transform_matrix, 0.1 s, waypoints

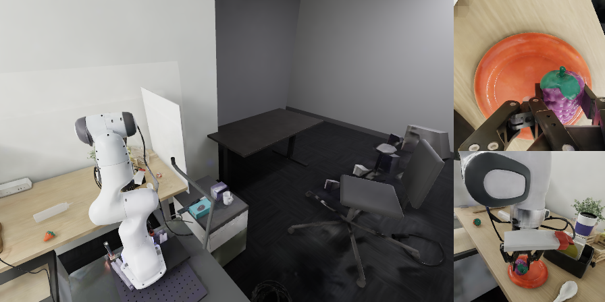R 434 -99 31, -1 0 -100, -86 50 1, 44. Camera -762 91 958, 68 -56 -48, -64 -77 0
matrix: -0.504 -0.864 -0.005 0.434 -0.864 0.504 0.003 -0.099 0.000 0.006 -1.000 0.031; gripper: 0.044

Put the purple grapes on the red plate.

matrix: -0.501 -0.865 -0.008 0.434 -0.865 0.501 0.001 -0.099 0.003 0.007 -1.000 0.031; gripper: 0.005
